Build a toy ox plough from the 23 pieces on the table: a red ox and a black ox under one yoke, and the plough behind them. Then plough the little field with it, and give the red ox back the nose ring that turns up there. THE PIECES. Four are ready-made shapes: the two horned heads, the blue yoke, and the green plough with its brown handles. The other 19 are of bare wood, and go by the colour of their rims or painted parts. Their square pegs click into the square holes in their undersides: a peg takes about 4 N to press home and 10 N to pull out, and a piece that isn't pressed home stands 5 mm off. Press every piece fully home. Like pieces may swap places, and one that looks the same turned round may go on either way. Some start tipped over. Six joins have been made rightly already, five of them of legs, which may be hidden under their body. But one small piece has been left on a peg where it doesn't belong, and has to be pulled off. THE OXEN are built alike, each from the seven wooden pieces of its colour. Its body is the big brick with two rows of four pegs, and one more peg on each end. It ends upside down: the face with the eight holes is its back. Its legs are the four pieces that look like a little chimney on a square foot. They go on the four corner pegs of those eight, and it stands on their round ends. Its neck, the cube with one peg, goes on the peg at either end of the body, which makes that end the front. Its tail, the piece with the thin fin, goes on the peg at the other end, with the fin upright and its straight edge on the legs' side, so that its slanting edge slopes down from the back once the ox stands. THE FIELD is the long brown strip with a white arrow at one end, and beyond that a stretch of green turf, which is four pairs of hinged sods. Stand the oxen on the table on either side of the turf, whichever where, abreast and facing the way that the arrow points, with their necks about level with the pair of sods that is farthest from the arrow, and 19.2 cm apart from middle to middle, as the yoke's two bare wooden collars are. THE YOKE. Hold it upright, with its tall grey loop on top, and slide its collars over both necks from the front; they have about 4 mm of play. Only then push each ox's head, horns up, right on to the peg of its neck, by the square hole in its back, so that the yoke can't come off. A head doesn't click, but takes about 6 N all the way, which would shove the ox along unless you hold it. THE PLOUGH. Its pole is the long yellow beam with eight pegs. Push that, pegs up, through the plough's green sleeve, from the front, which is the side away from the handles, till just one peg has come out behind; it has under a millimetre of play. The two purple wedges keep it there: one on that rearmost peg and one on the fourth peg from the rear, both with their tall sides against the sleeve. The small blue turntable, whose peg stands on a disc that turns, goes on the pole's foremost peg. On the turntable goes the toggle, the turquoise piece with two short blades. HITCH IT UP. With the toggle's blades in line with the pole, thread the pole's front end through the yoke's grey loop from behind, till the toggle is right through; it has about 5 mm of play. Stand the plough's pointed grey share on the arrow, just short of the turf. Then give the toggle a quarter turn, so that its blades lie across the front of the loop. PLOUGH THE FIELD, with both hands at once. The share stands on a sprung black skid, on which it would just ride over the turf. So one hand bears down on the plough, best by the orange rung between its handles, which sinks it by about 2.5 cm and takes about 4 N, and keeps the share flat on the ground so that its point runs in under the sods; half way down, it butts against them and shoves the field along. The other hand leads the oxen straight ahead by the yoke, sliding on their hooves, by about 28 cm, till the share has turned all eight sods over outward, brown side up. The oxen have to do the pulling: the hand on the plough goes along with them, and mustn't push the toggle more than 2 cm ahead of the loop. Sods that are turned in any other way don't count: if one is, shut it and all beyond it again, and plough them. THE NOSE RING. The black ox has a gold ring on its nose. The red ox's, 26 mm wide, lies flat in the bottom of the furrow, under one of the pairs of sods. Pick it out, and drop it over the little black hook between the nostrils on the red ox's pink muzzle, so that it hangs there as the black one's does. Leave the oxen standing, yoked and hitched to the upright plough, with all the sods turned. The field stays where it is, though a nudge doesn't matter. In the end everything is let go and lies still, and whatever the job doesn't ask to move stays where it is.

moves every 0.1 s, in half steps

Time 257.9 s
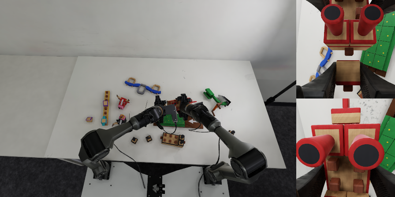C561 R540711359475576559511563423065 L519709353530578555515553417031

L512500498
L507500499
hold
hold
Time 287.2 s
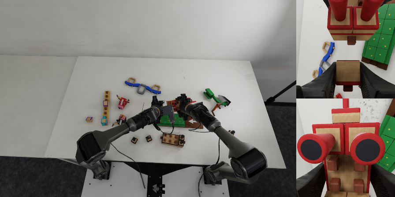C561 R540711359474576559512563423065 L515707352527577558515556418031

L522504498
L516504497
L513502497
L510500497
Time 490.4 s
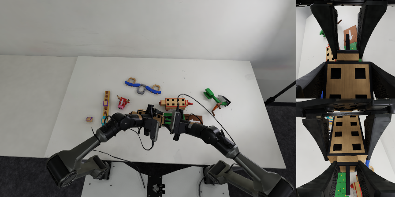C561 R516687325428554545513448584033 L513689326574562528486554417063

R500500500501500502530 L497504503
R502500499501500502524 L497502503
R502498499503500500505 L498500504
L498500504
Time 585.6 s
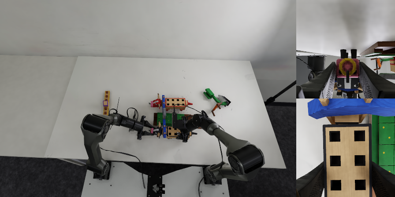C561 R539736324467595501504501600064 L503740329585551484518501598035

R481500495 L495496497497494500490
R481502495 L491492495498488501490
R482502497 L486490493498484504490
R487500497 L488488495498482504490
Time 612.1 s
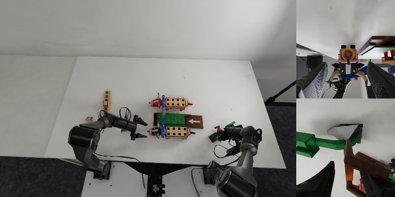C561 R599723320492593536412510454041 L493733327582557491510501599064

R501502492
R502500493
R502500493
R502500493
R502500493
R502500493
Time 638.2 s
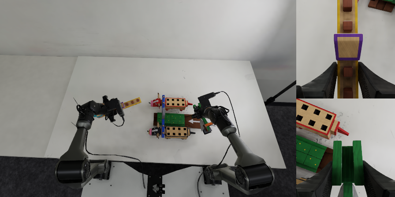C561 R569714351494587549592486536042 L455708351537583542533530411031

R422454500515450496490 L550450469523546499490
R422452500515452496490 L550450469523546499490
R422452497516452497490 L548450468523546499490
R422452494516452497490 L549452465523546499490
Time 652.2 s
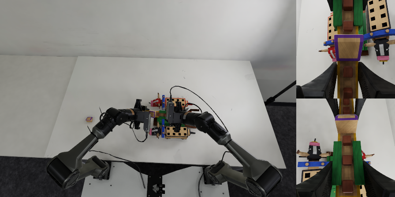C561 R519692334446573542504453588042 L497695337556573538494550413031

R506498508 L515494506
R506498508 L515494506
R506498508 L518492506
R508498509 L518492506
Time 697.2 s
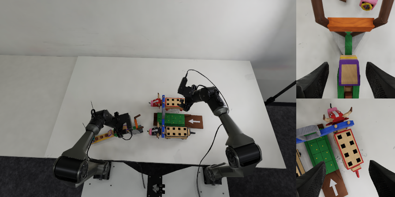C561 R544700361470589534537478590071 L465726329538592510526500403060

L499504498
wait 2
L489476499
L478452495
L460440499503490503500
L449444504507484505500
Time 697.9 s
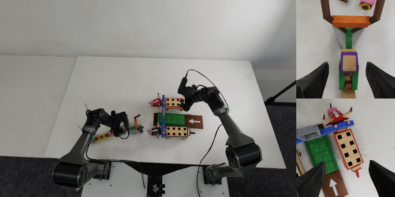C561 R544700361470589534537478590071 L461720328537592512528502404060

R472494500501494502506 L444460508509478508500
R440488500501488502506 L445474509509476508500
R418484501501482502500 L446480511512474508500
R435484500501486502500 L461486509508480506500
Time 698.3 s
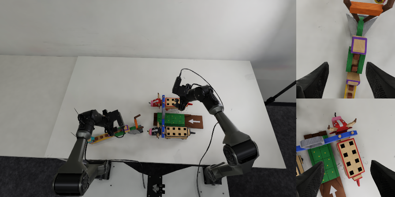C561 R535699361467588533531477592076 L453715330531593522539509408060

R437490493500486500500 L460488505508480506500
R429492489499486498500 L456490503508478506500
R417492488499484498500 L449488504511474507500
R437494487497488500500 L461492504508480506500
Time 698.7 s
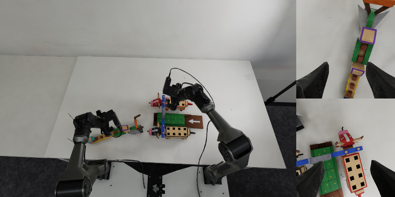C561 R523698361464588531523477594076 L446713330525592529549514414060

R440498485497488500500 L461490504508480506500
R432500481497486500500 L456488503509476508500
R420502478496484498500 L449488501512472508500
R439502480496488498500 L460490502511478507500
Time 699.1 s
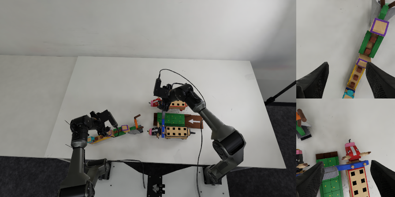C561 R511698358462588527516478596076 L439712330517592536558521421060

R441504476496488498500 L460490499511480507500
R436508473497486497500 L456488497509478508500
R425510472497486497500 L451486497510474509500
R443508475497488497500 L462490498509478508500
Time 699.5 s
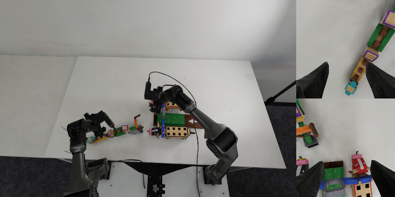C561 R500700355461589523509478597076 L433710329509590542565527429060

R446510472496490498500 L461488496511478507500
R441514466495488497500 L456486495511476507500
R431518464496488495500 L451484491512474508500
R445514468496488495500 L462488495509480508500
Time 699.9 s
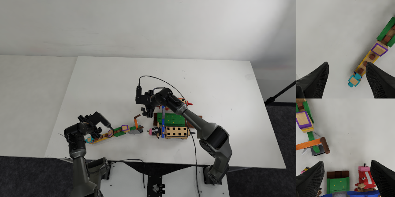C561 R489704350461590519502480598076 L426708328500588547572533439060

R449516467496490495500 L462488492509480508500
R445518462496488495500 L460486489510476509500
R440524459496488495500 L453484487512472511500
R454518463496490495500 L464488491509478508500
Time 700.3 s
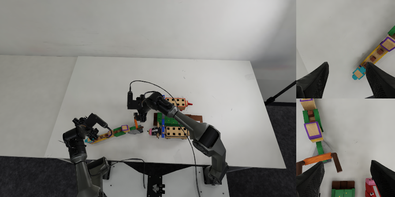C561 R479708345461591515495482598076 L420706326489586550576539449060

R454522460496490495500 L464488488509480508500
R451524457495490494500 L462484485510478509500
R445530452495488494500 L456482482512474511500
R458522459496490495500 L466486487509480508500
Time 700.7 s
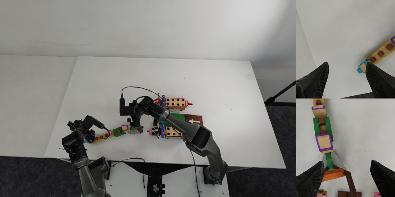C561 R471713338463592511489484598076 L415704323479582553579546460060

R461524457498490494500 L464486485509478508500
R461526457498492494500 L465486483510478509500
R461528457498492494500 L465484483510478509500
R464526457496492493500 L469484484510480509500
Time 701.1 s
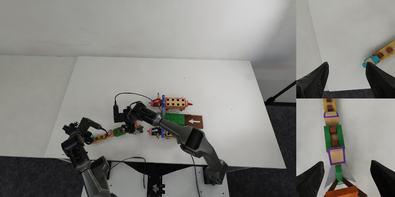C561 R464718332465593508484486598076 L410702320470579553581551470060

R480514473498494494500 L478488492508486506500
R486512480 L480490491507486505500
R490512485499496498500 L478490489505486506500
R488512486 L480488488506486508500
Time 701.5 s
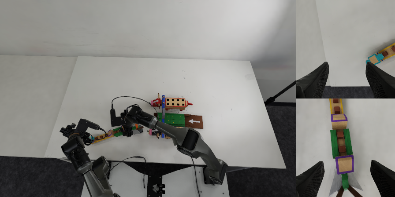C561 R461722329467594506482487598076 L407701318464577553581553477060

R486512486 L481488490508486506500
R484510487500496500500 L482490491507488505500
R484508487 L484490493507490505500
R484506490 L485490494507490505500
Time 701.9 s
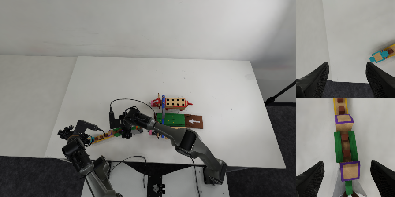C561 R460725327468595505480488597076 L405700315459575552581556483060

R485502492 L486490496505492506500
R486500493501498502500 L487490497505492506500
R490496498 L489492499505494503500
R493492498 L491494502504496502500
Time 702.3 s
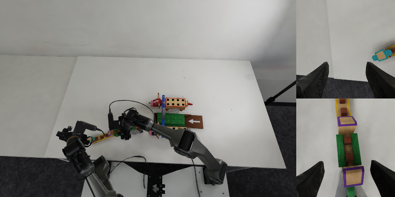C561 R459727326469595504480489597076 L403700314456574551580558486060

R494490499 L495496504
R496490498 L498496507
R496490498 L498496507
R496492498 L498494507
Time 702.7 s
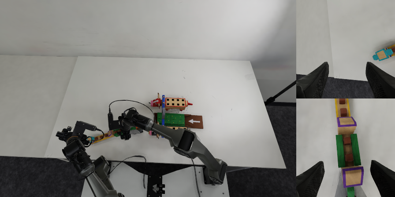C561 R458727326468595504480489597076 L403700314455574551580558486060

R496492498 L498494507
R496492498 L498494507
R496492498 L497494505
R496490498 L497496505
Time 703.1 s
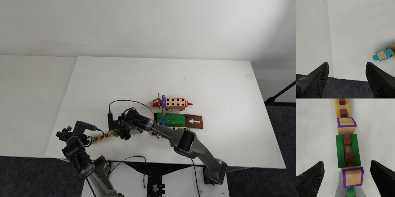C561 R458726326468595505479488597076 L403699314455574551580558487060

R499492498 L497496505
R502496499 L499496506
R502496499 L499496506
R502496499 L498496504
L498496504
L498496504
L498496504
L498496504
L498498504
hold
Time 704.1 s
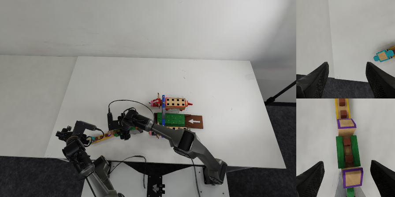C561 R458726326468595505479488597076 L403699314455573551580559487060

hold
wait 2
R497512503500498497500
R494526505
R491536505
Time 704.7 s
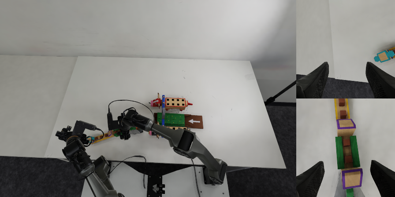C561 R458727326468595505479488597076 L402699315455573552580559488060

R490542503499498496500
R488540505
R488528505
R487520506
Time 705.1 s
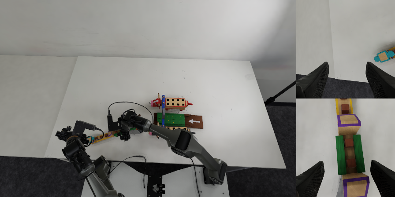C561 R457732326471596504479490597076 L402699315455573552580559488060

R485518507
R485520507
R487524506
R487524506
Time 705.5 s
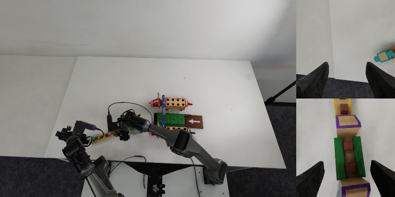C561 R456734326470595504479489597076 L402699315455573552580559488060

R488518505
R491514505
R491510505
R493508504
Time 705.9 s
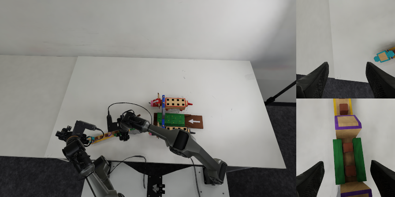C561 R456735326470595504479489597076 L402699315455573552580559488060

R495506504
R495504504
R497506503
R497504503
R497504503
R497506503
R497506503
R497504503
R497504503
R497506503
R497506503
R496506501
R496506501503496500500
R496506501
R496506501
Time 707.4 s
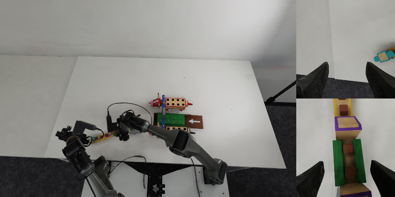C561 R455736326470595505478488597076 L402699315455573552580559488060

R497508503
R497506503
R497508503
R498508501
R498508501
R498506501
R498508501
R498508501
R498508501
R498508501
R498508501
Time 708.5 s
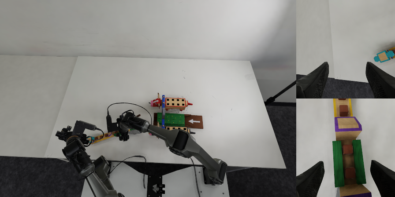C561 R455736326470595505478488597076 L402699315455573552580559488060

R498506501
hold
hold
hold
hold
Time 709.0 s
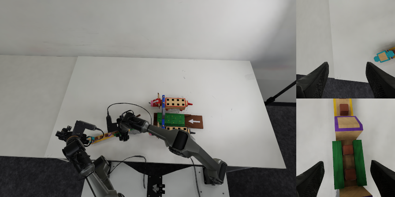C561 R455737326470595505477488597076 L402699315455573552580559488060

R500498500500500500460
R500498500500500500460
R500500500500500500460
R500500500500500500460
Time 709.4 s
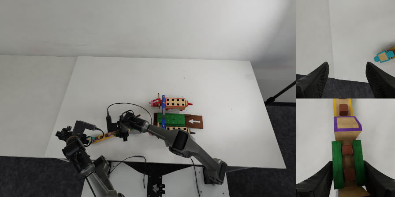C561 R455736326470595505477488597045 L402699315455573552580559488060

R500500500500500500460
R500500500500500500460
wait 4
R503470503501502504490
R505440506505502509490
R505440506505502509490
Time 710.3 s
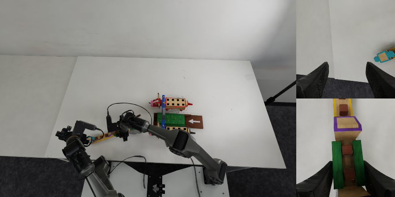C561 R455735326469595505477487597044 L402699315455573552580559488060

R512424521506502513490
R518412537507502515490
R524410545507504515490
R530408555507506515490 L516504516501506492500
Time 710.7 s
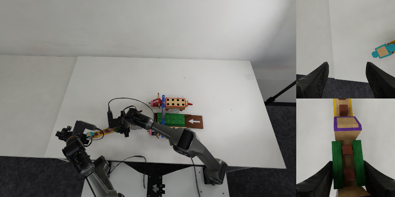C561 R457726332465593509478482596044 L403699315455573552580558487060

R535410554506506516490 L530510530504510483500
R539410553506504516490 L540512542506512476500
R531426537505504512490 L531508531505508481500
R535430536505504512490 L532506533503510482500
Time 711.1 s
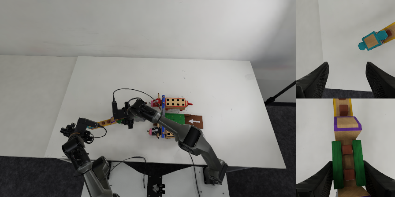C561 R462716340460590514481477595044 L408702320467577555586549483060

R541428536505504512490 L538506536503510479500
R549420543506504513490 L544506541504512476500
R539430535505504512490 L533500530506508482500
R541432534506504511490 L537500529505508481500
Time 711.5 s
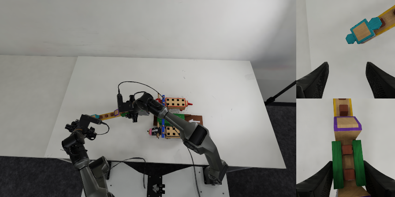C561 R468708347456588517484473595044 L415704325480579557590538479060

R548432533506504511490 L542500532503510479500
R555426538506504511490 L551502536502512477500
R546436530505504509490 L539500528503508482500
R550438529506506511490 L540500526502508480500
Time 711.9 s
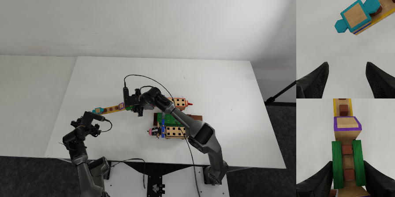C561 R475702353455587521486470594044 L421705329492581558593528474060

R554434528508504509490 L546500530501508479500
R562428534509506511490 L555502532500510474500
R549438527508504509490 L540498524500508482500
R555442525508504509490 L542498522500508482500
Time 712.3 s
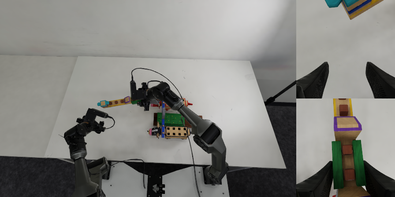C561 R483695359453584526489465593044 L429707334506582557594514469060

R562444521506504508490 L550498523498508478500
R571440526506506508490 L560500525497508474500
R556446521506506508490 L545496520499506480500
R558450517506504508490 L545496517499506480500
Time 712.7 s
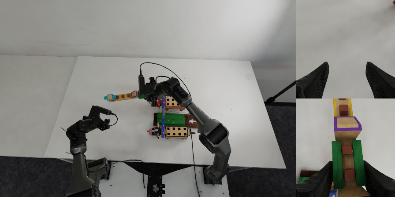C561 R493690365453583530491462592044 L437708337518582554594502465060

R567454515505504506490 L552498519498508478500
R578450519508506506490 L562500521495508475500
R561456514507506505490 L547496516497506481500
R563458510507504505490 L548496514495504481500
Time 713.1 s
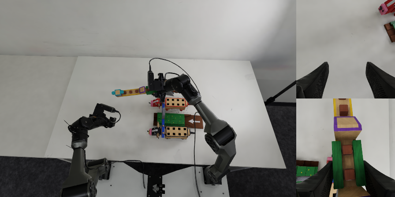C561 R504686369453582534494459591044 L446709339530581550592489462060

R569462508504504505490 L556498514492506478500
R583462509505506503490 L564498514492506475500
R563466504504506505490 L547496510495506481500
R565470500504506505490 L549494509495506481500
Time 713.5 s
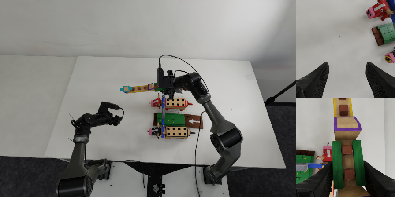C561 R515683371455581537496457590044 L454710341541580544589476461060

R571476498503504503490 L556496508491506479500
R584478501504506502490 L568498506488506476500
R564478499504504502490 L551496505492504481500
R563484494503506503490 L552494503490504482500
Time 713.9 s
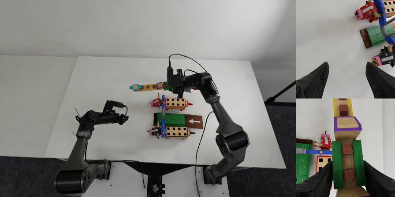C561 R527683373457582539498456590044 L463711341551577538585463461060

R569488489500506503490 L557496502489504481500
R581492488500506503490 L567498502486506477500
R562490490 L551496502490504482500
R560496484500504503490 L551494499489504483500
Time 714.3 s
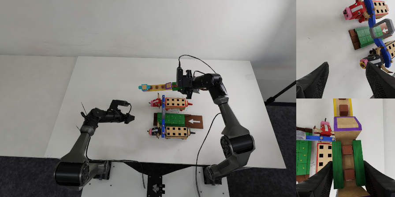C561 R539685373460583539500457590044 L472712341559574531579451464060

R563502479497506503490 L559496495486504480500
R575508477496508501490 L567496493484504477500
R556502482497506503490 L551496496489504483500
R553506477495504504490 L553496495487504485500
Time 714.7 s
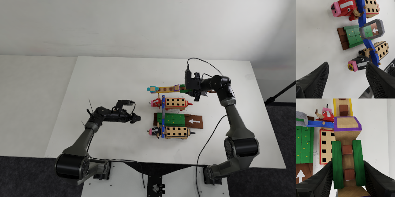C561 R550689371463584538502459591044 L481713340567571523574441468060

R555514470494504505490 L559496493484504484500
R564522465493506504490 L566498489482504481500
R547512472495506504490 L550496492487502485500
R544516469494506505490 L549496490486502486500
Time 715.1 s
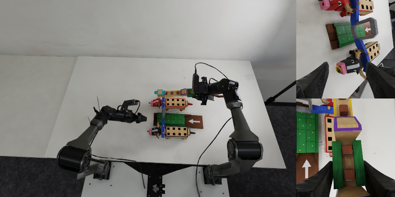C561 R560694367464586535504464593044 L490715339572567516569432474060

R545520463491506508490 L557498487482502484500
R552530457489506509490 L565502485477502482500
R537520464492504506490 L551498489486502486500
R532522460491504508490 L551498486486502486500
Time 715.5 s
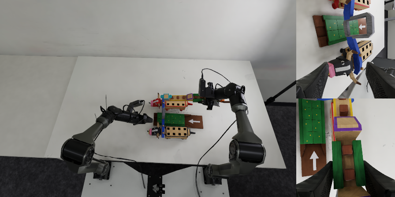C561 R569701362464588531508469595044 L499717337577563508564425483060

R533526455491506510490 L557498484483502486500
R538536445486508512490 L564502480477502485500
R527524457491506510490 L550498485485502489500
R520526452489506512490 L528494493494502492500
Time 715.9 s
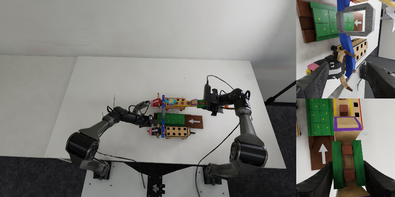C561 R576708356463589527512476596044 L507719334580560502560420492060

R518530446489506515490 L512490498
R521540438486506514490 L507488499
R512526451489504512490 L506488501
R503526456490504513490 L506488501
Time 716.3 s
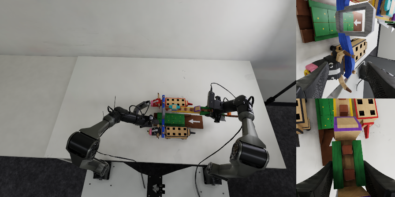C561 R580715348461589521516483597044 L507719334580559501559420493060

R498524460493506514490 L506488501
R496528461493506514490 L506488501
R497522468495506512490 L506488498
R496508483498504510490 L505490496
